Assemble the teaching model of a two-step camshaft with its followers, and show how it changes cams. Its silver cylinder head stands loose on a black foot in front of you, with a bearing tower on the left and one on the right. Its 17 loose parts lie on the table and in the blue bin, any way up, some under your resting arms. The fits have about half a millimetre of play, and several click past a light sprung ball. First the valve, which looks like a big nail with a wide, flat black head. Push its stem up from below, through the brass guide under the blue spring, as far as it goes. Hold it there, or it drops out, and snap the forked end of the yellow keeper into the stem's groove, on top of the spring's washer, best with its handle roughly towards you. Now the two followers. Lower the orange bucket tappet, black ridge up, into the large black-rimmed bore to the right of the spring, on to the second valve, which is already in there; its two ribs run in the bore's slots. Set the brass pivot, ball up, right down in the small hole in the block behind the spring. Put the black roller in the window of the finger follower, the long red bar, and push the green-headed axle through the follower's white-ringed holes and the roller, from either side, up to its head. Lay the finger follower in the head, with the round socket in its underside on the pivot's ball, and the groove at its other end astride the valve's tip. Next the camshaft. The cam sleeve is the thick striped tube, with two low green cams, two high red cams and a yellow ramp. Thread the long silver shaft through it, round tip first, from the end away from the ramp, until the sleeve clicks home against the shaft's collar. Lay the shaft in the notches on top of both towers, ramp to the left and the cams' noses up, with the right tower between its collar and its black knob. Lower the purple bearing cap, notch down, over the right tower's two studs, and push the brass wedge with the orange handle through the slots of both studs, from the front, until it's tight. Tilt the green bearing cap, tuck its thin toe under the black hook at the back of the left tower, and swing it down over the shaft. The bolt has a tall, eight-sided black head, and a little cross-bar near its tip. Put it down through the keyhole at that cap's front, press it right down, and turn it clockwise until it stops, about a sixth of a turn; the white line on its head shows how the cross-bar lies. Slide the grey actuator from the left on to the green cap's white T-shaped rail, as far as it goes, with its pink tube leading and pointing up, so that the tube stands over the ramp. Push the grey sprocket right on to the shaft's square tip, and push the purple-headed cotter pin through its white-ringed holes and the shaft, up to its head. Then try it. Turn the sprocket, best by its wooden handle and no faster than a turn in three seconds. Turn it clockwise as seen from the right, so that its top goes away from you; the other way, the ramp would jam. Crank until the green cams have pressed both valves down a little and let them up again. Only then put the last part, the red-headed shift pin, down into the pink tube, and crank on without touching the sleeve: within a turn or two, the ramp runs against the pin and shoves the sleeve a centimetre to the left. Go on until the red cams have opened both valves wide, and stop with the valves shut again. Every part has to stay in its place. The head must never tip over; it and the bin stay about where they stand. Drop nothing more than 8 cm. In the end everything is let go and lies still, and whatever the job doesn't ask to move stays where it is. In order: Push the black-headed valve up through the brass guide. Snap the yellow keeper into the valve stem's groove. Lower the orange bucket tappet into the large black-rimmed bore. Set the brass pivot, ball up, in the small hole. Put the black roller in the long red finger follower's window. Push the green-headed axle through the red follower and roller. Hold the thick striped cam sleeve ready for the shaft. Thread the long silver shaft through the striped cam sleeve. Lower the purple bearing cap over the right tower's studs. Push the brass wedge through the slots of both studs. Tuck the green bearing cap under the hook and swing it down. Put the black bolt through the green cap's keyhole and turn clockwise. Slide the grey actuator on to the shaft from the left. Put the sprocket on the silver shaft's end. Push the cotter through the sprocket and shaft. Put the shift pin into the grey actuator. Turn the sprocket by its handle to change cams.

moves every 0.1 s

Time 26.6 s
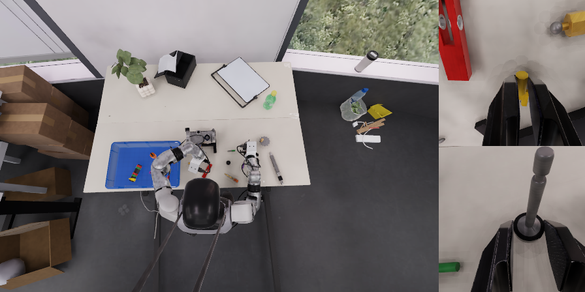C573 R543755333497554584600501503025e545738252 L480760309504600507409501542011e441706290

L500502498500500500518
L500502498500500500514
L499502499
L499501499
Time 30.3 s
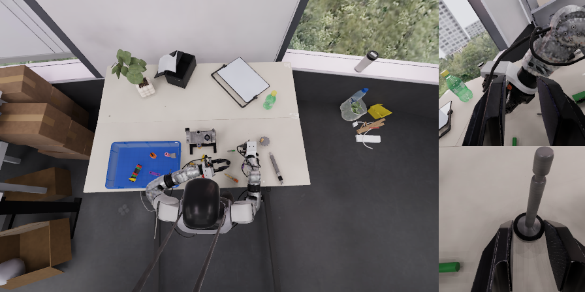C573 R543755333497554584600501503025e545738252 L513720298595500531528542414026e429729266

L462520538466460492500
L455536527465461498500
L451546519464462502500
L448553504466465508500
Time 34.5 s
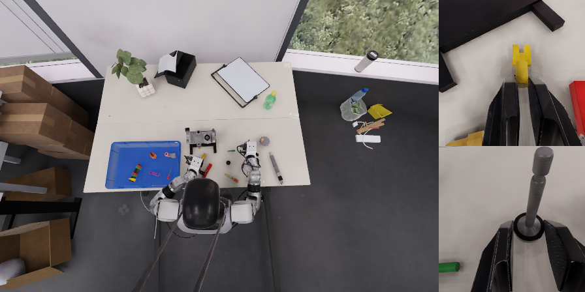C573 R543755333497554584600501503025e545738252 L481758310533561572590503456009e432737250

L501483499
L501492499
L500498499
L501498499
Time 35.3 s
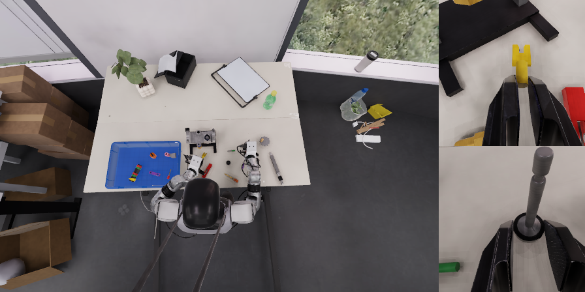C573 R543755333497554584600501503025e545738252 L481754310533561572590502456009e433737252

hold
hold
R492499498500497499490 L504494500502502496492
R484497496500494499490 L507488500505504492492
R462494491501486499490 L509474498511508485492
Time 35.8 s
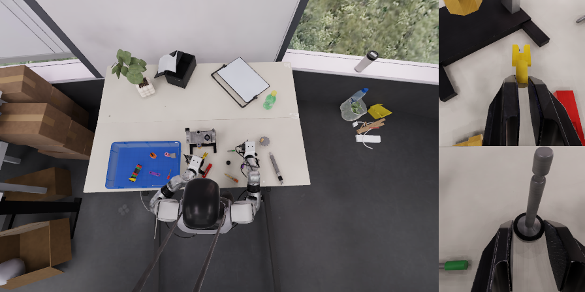C573 R540754332494553584600500507025e544738251 L483752309540557571588497453009e431736250

R445493486501480500490 L508465496516511481492
R431495482500476500490 L501453491521513481492
R426498480500474500490 L495447486523514483492
R424503479500473500490 L483446481522514488492
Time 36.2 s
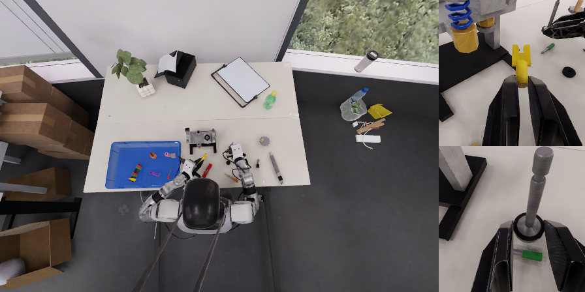C573 R518753327472553580594499533025e543739251 L482739304561533572578490439009e422729241

R424505480501473500490 L476448479520513490492
R424509480501473501490 L469453484517511494492
R426513480500474500490 L467459488514510496492
R433518481500477500490 L459465498511508497492
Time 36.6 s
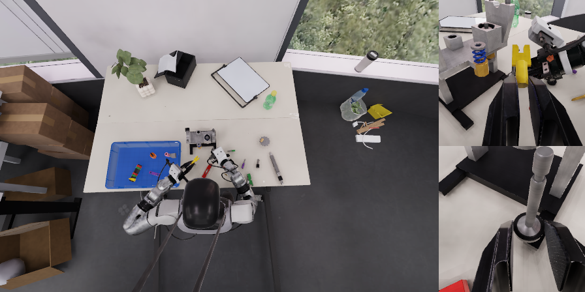C573 R493756322449552568579498561025e541739254 L471726298572518567568495427009e414716230

R440518483500479500490 L451472505508506498492e491468488
R456516486500484500490 L443475517507502498492e492478499
R468512489500489500490 L438478524506500498492
R483506494500494500490 L441482527506497498492
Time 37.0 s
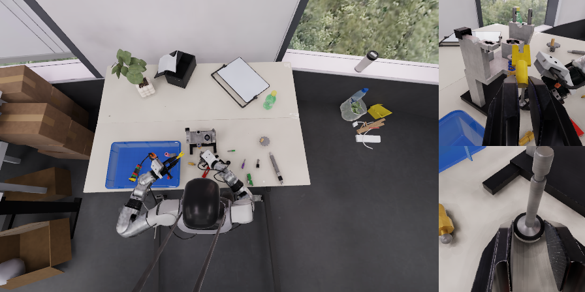C573 R479761318438552559568498574025e538739257 L454719303576511564565498424009e412709229

R491502496500497500490 L446484526506496498492
R496500498 L460487520506496499492
R497500499 L470489515505497500492
R497499499 L482494508502498500492
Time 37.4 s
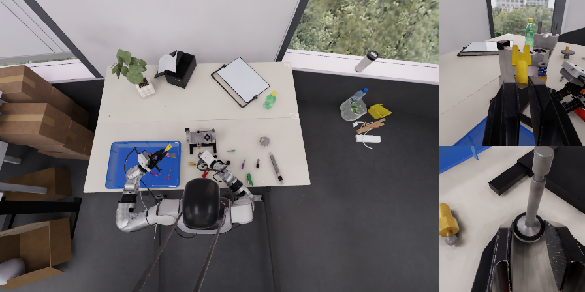C573 R478761317437552558566497575025e537739258 L442714310574505567567502426009e411710233

R497499499 L490497504
R498499499 L495499501
L496499501
L496499501
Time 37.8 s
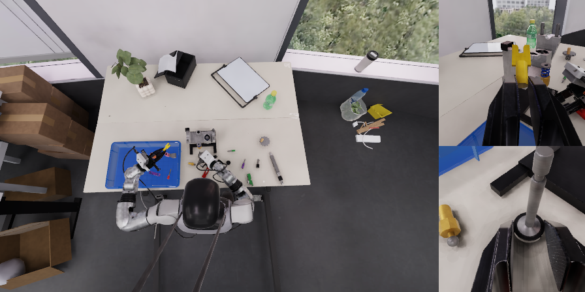C573 R478761317437552558566498575025e537739258 L441714310574504567567501426009e411709234

L496499501
L496499501
L497499500
L498499500
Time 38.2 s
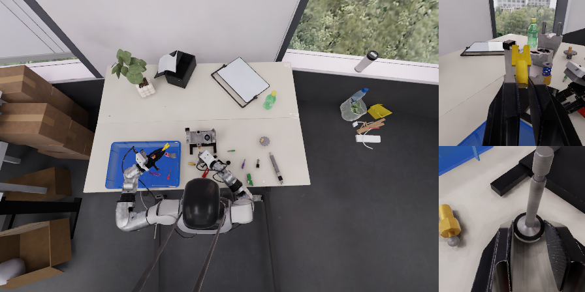C573 R478761317437552557566498575025e537739258 L440714310574505567567501426009e411709234

hold
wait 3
R500500504
R500500508499500500490
R500500512498501500490
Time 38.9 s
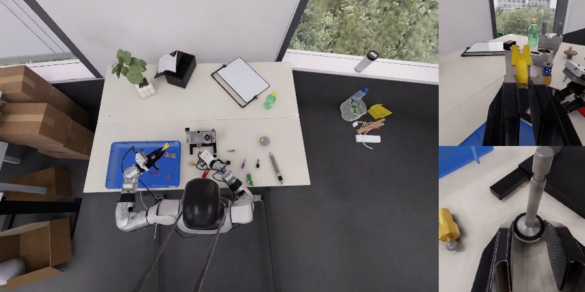C573 R477761319437552557566497575025e536739259 L440714310574505567567502426009e411709234

R501500513498502500490
R502501512497502499490
R502501512497501500490
R502500508
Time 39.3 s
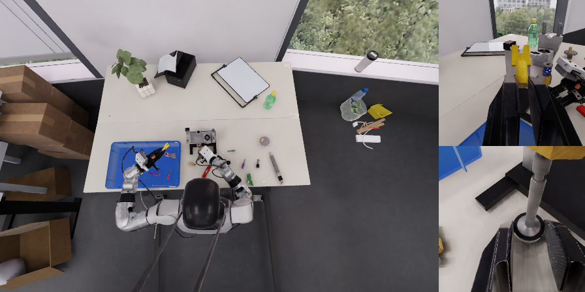C573 R478760323438554557567498574025e535738262 L440714310574505567567502426009e411709234

R502500504
hold
hold
hold
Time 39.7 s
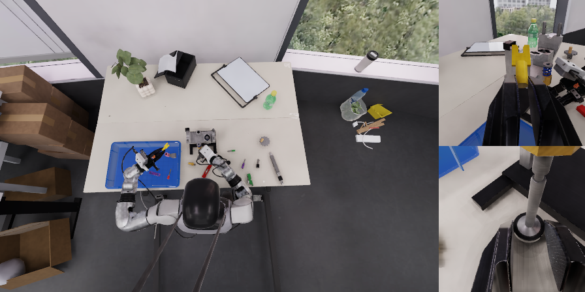C573 R478760323438554557567499574025e535738263 L440714310574505567567502426009e411709234

R500499501
R500499501
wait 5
R499500499
R499498499
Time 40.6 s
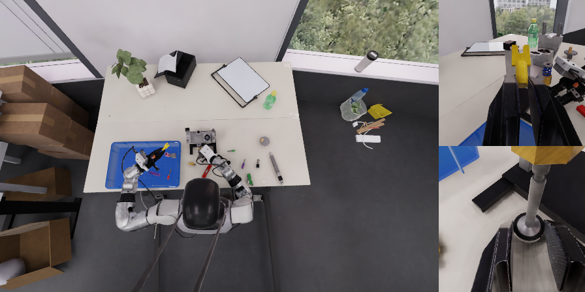C573 R478760323438554557567500574025e535738263 L440714310574505567567502426009e411709234

R500497499
R500495500
R500495500
R500495500
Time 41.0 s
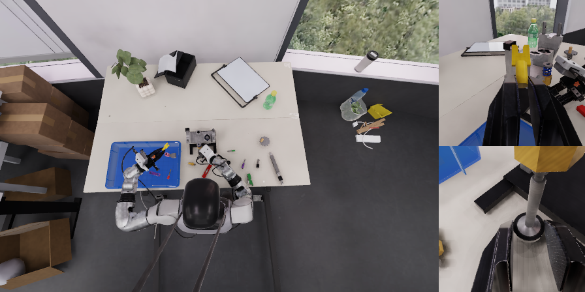C573 R478759323438554556567500574025e535737263 L440714310574505567567502426009e411709234

R500495500
R500497500
R500498500
hold
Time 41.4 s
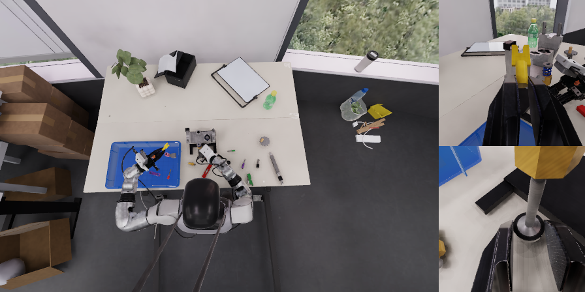C573 R478758323438554556567500574025e535737263 L440714310574505567567502426009e411709234

hold
hold
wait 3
R500498500
R500497500
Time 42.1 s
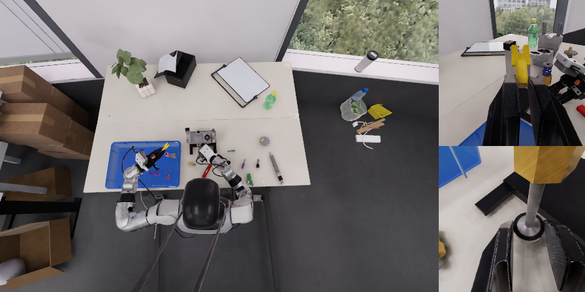C573 R478758323438554557567499574025e535737264 L440714310574505567567502426009e411709234

R500497500499500499490
R500497500
R499497500
R499496500
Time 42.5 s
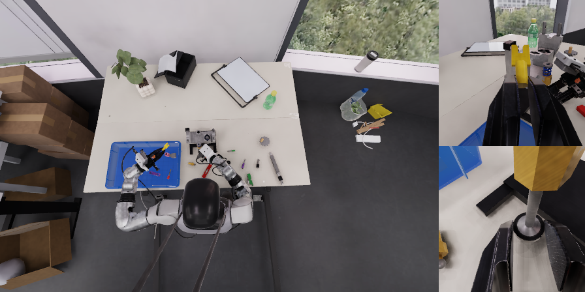C573 R478757323438555556567499574025e534737264 L440714310574505567567502426009e411709234

R499496500499501500490
R499495500
R499495500499500500490
R499495500
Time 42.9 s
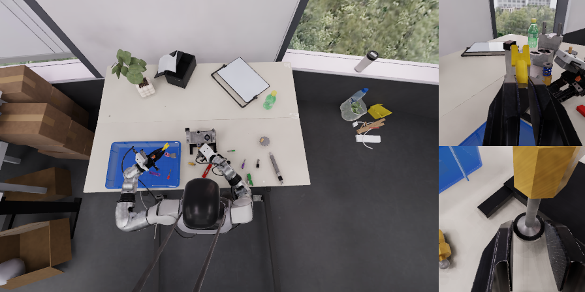C573 R478756323439556556567500574025e534737265 L440714310574505567567502426009e411709234

R499497500
R499497501
hold
hold
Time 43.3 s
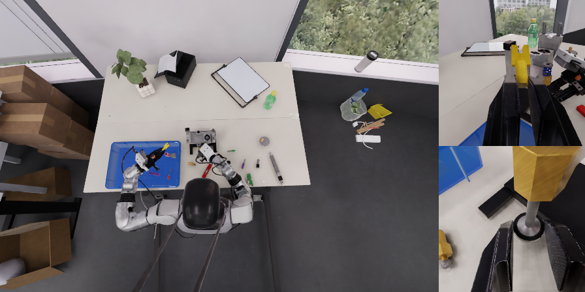C573 R478755323439556556567500574025e534737265 L440714310574505567567502426009e411709234

hold
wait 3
R499494501
R499490501499500500490
R499486500
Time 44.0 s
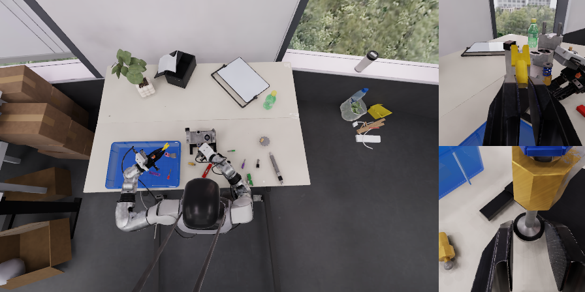C573 R478753323439556555567501574025e533736266 L440714310574505567567502426009e411709234

R500486500
R501487499
R501488499
R501491499
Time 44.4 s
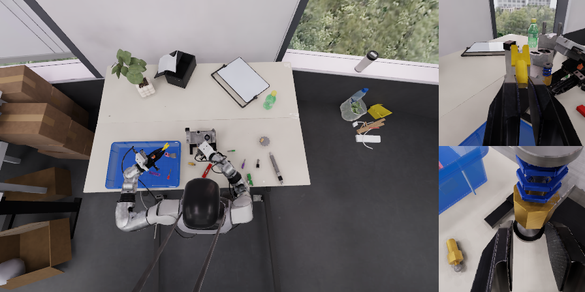C573 R477748323438556555567501574025e532735269 L440714310574505567567502426009e411709234

R501496499
R501498499
hold
R501500499
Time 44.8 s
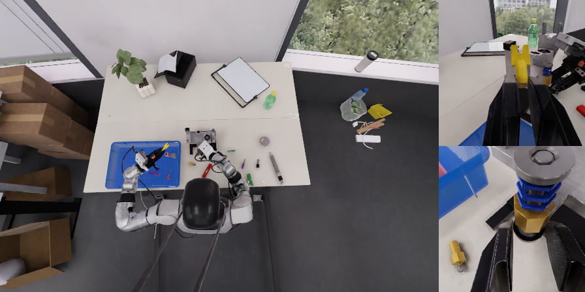C573 R477747323438556555567501574025e532735269 L440714310574505567567502426009e411709234

R501500499
hold
hold
hold
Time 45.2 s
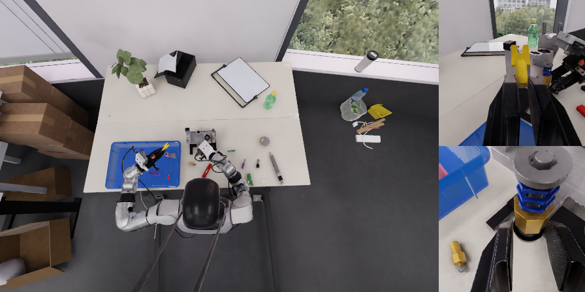C573 R477746323438556555567501574025e531735269 L440714310574505567567502426009e411709234

R501502499
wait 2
R501500500
R500498500
R500497500
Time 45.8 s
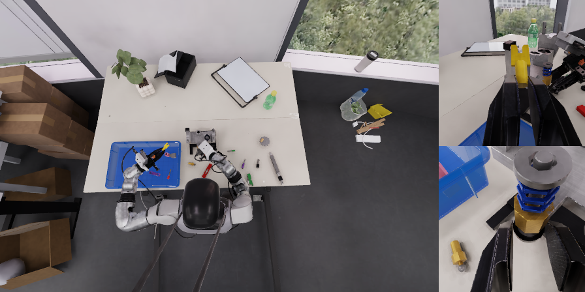C573 R478746323439556555567501574025e531735270 L440714310574505567567502426009e411709234

R500497500
R500496500
R500496500
R500496500
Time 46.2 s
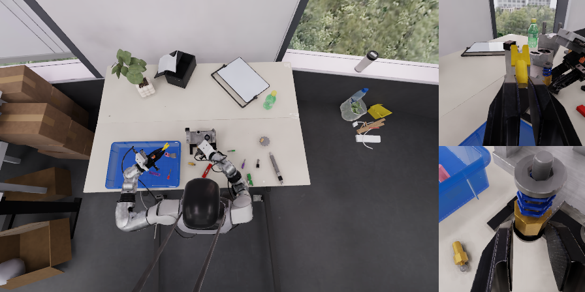C573 R478745323439556555567501574025e531734270 L440714310574505567567502426009e411709234

R500496500
R500496500
R500496500
R500498500
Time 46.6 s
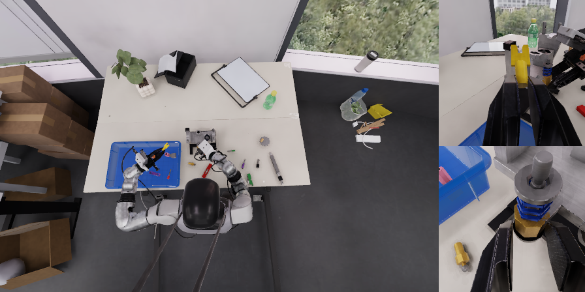C573 R478744323439557555567501574025e530734271 L440714310574505567567502426009e411709234

Re503497504
Re503497503
hold
hold
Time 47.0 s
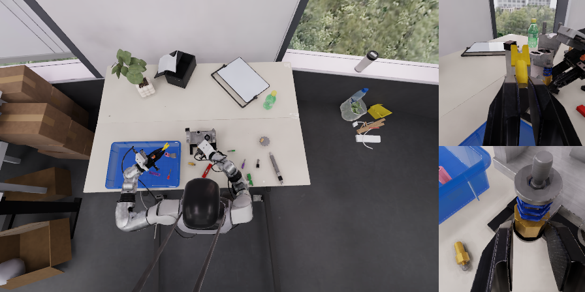C573 R478744323439557555568501574025e531733271 L440714310574505567567502426009e410709234

hold
L507506497499503502492
L514511495497506504492
L528525490492512510492
L537535487489517515492
L542544487486518521492
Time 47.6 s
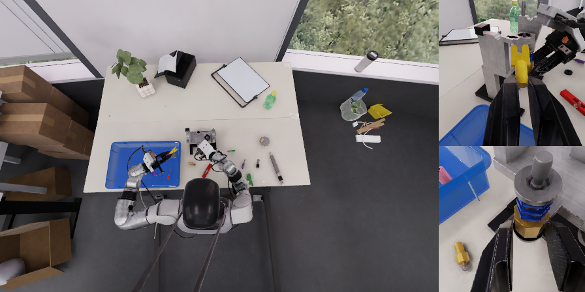C573 R478744323439557555567501574025e531733271 L449721307581519555556502417009e410707237

L541548489484516524492
L534539498485508523492
L526528506487501520492
L519513511490493512492
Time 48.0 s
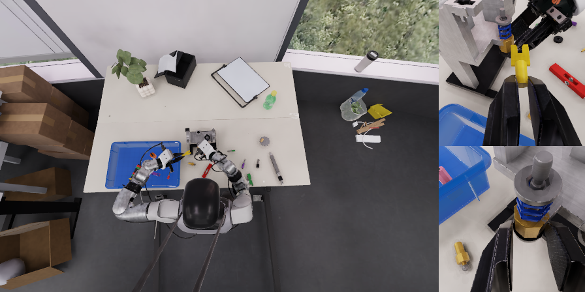C573 R478744323439557555567501574025e531733272 L461731309577546543547505412009e409703246

L514502513493489506492
L510496509494489501492
L507494507496492499492
L504497503498496499492
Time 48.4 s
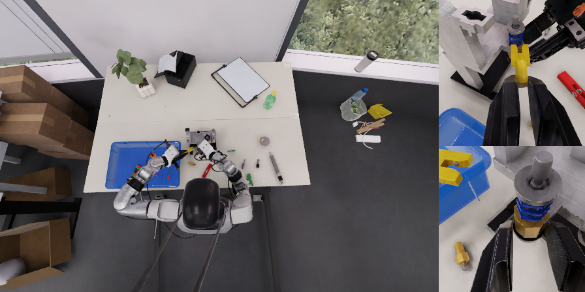C573 R478744323439557555567501574025e531733272 L465729312571551549556502417009e409702251

L502499502
hold
hold
hold
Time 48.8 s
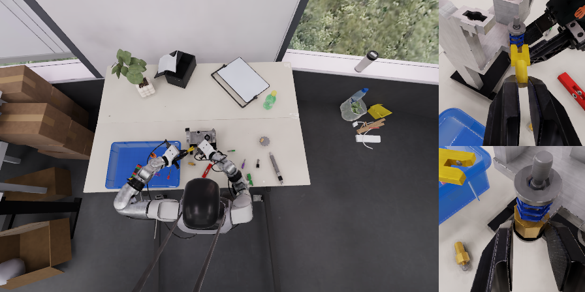C573 R478744323439557555567501574025e531733272 L465729312571551549557501418009e409702251

hold
hold
hold
hold
L502500502
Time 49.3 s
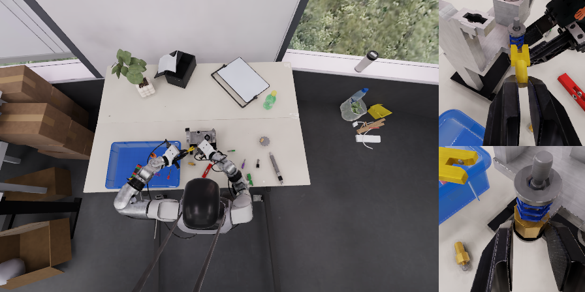C573 R478744323439557555567501574025e531733272 L465729312571551549557501418009e409703251

L505500503
L506501504
L506502504
L506502504500499501492
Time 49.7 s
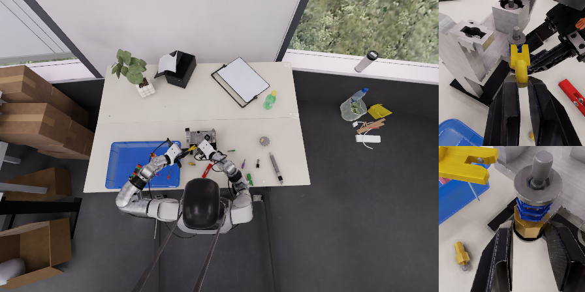C573 R478744323439557555567501574025e531733272 L468729314571550550557502418009e410704254

L505503505
L506503504
L506502505501500501492
L503502504
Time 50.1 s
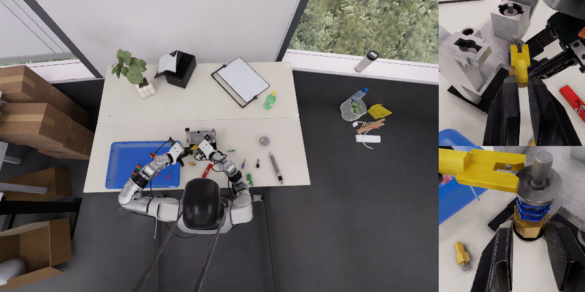C573 R478744323439557555567501574025e531733272 L470729315571549550557501418009e411706256

L500502502
L498502501
L498501501
L498501501
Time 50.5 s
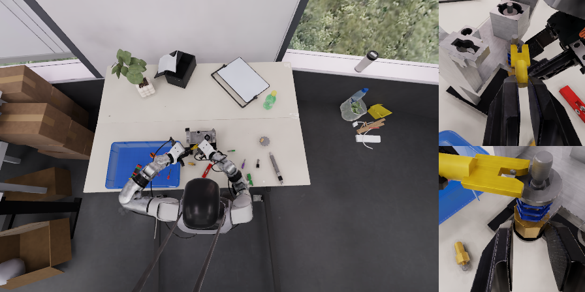C573 R478744323439557555567501574025e531733272 L471729315571550550557501418009e411706256

L498501501
hold
hold
hold
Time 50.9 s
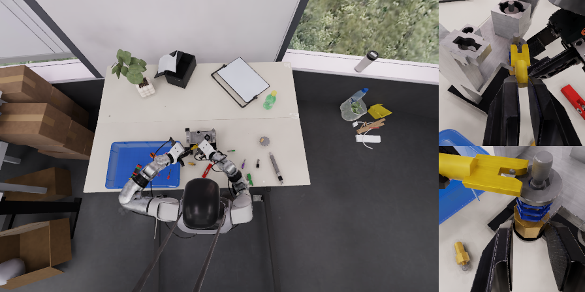C573 R478744323439557555567501574025e531733272 L470729315570550550557502418009e411706256

hold
L499499501
L499499501500500501492
hold
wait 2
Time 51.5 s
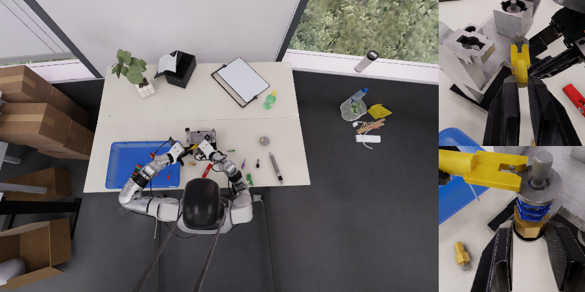C573 R478744323439557555567501574025e531733272 L470729316570551551557503418009e411706256

hold
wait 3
L500501500
L501502500
L501502500
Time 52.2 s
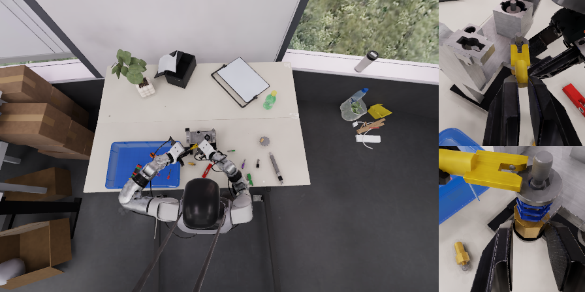C573 R478744323439557555567501574025e531733272 L470729316570551550557503418009e411706257

L501503500
L502502502
L503501502
L503502503
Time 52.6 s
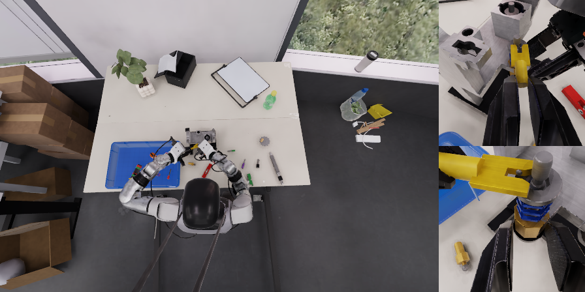C573 R478744323439557555567501574025e531733272 L471729316570550550557503418009e411707257

L502502503
L503502503
L503501502
L502501502
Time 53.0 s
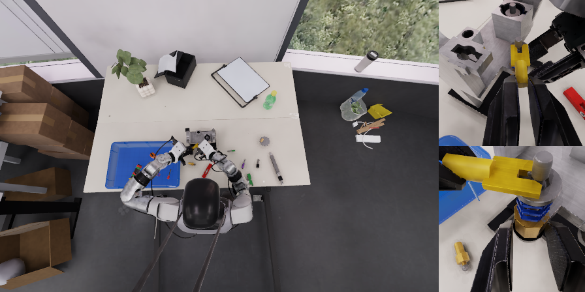C573 R478744323439557555567501574025e531733272 L472730317570551550557503418009e412708259

L501502501
L501501500
hold
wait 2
L502501500
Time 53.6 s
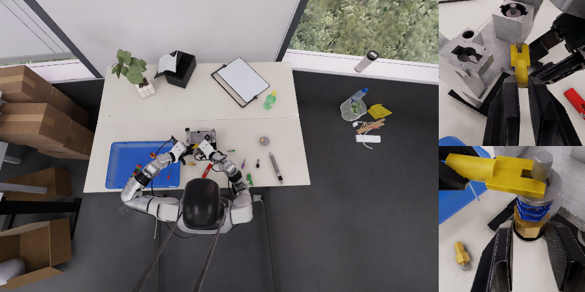C573 R478744323439557555567501574025e531733272 L472730317570550551557503418009e412708259

L502501501
L503501501
L502501501499499500492
L502501501
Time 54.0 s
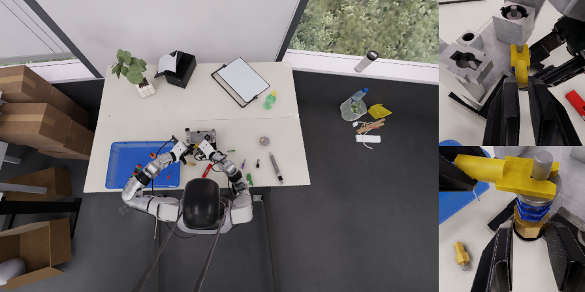C573 R478744323439557555567501574025e531733272 L473730318570550551558503418009e412708260

L502501501
L502501501
hold
hold
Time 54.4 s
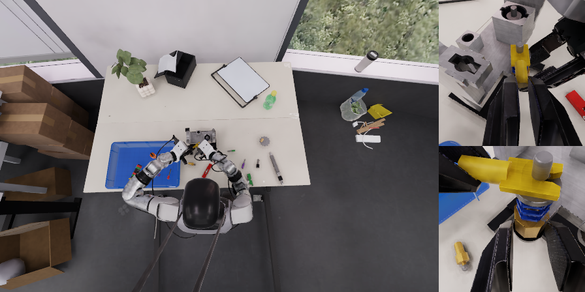C573 R478744323439557555567501574025e531733272 L473730318569551551557504418009e413709260

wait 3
L500500500
L500500500500500500492
L500500500500500500519
L499500500500500500519
L500499500500500500515
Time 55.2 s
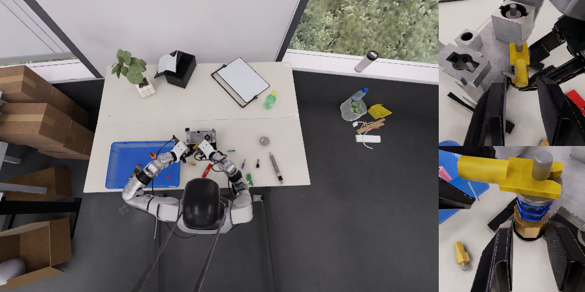C573 R478744323439557555567501574025e531733272 L473730318569551551557503418025e413709260

hold
hold
hold
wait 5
R500500500500500499514
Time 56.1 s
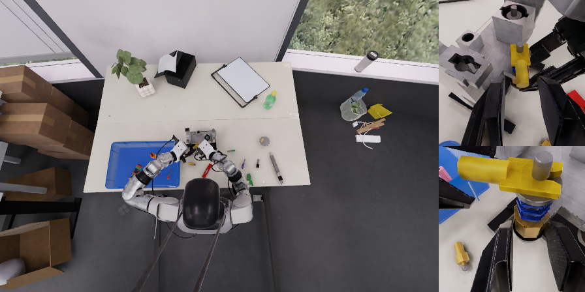C573 R478743323439556555567501574027e531733272 L473730318569551551557504418027e413709260

R500500500500500499509
R501501499499500499505
R503503499
R502503499
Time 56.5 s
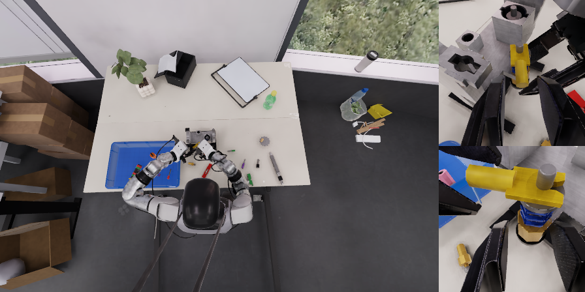C573 R477743323438556555567501574034e531733272 L473730318569551551557504418027e413709260

R502503499
R501503499
R501502499
hold
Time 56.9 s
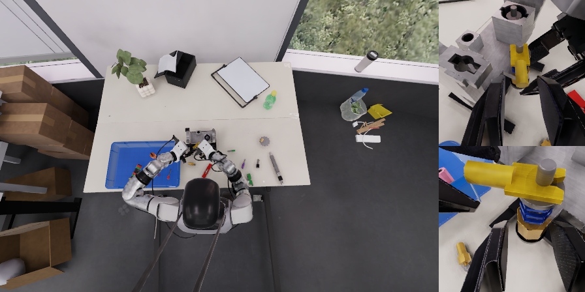C573 R477743323439557555567501574034e531733272 L473730318569551551557504418027e413709260

hold
hold
hold
R501499499
R503498499
